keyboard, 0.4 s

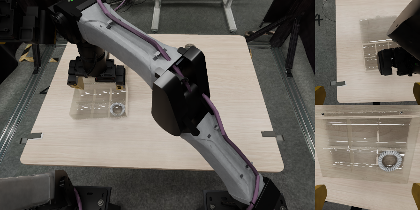R -175 445 335, -14 99 3, 99 14 7, 94. L -272 251 309, 2 88 47, 100 -1 -3, 94. Camera 574, -1 86 52, 100 1 0

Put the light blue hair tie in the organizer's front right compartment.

-
